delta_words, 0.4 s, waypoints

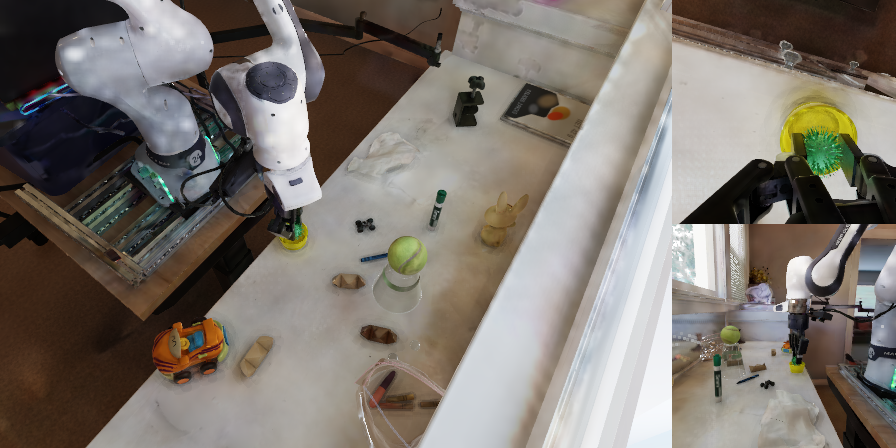R -85 696 478, 0 100 -1, 34 1 94, 31. Camera 745, 0 82 57, 100 0 0

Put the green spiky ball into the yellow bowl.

R right 1 tipaway 0 close 26
